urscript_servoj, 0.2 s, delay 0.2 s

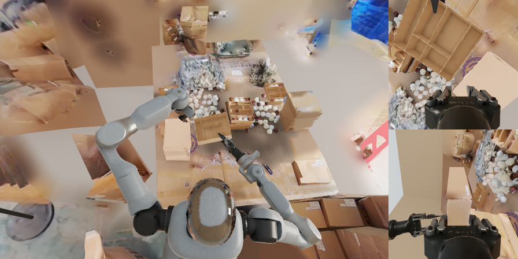R joints -65 41 7 123 124 -5 13, 502 -77 326, 77 63 -10, 4 -20 -98, 45. L joints 124 57 -87 -85 -26 2 65, 583 110 362, 25 -16 -95, -69 66 -30, 35. Camera -108 40 1422, 51 3 -86, 7 -100 0
servoj([-1.1395, 0.7197, 0.1181, 2.1515, 2.1659, -0.0827, 0.2216]) # right
rq_move(142) # right
servoj([2.1613, 0.9890, -1.5106, -1.4864, -0.4503, 0.0423, 1.1270]) # left
rq_move(168) # left

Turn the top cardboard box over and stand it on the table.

rq_move(255) # right
servoj([2.1794, 1.2480, -1.6543, -1.5338, -0.2221, -0.1598, 1.1307]) # left
rq_move(169) # left
